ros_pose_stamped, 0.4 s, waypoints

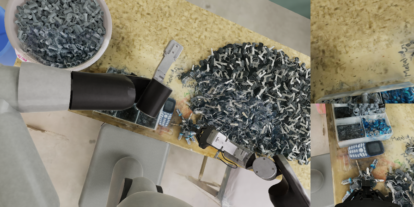R 291 -108 88, 21 63 -75, 97 -22 8, 0. L 401 136 73, 31 9 -95, -17 -97 -15, 17. Camera 265 189 804, 10 -17 -98, 30 -93 19
right_pose: {position: {x: 0.2905, y: -0.1085, z: 0.0881}, orientation: {x: -0.722, y: -0.593, z: -0.301, w: 0.191}}
right_gripper: {position: 0.0000}
left_pose: {position: {x: 0.4009, y: 0.1361, z: 0.0727}, orientation: {x: -0.982, y: 0.095, z: -0.150, w: 0.063}}
left_gripper: {position: 0.0171}

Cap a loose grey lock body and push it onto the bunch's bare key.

right_pose: {position: {x: 0.2909, y: -0.1084, z: 0.0884}, orientation: {x: -0.722, y: -0.592, z: -0.302, w: 0.190}}
left_pose: {position: {x: 0.4028, y: 0.1368, z: 0.0676}, orientation: {x: -0.982, y: 0.096, z: -0.150, w: 0.064}}
left_gripper: {position: 0.0174}
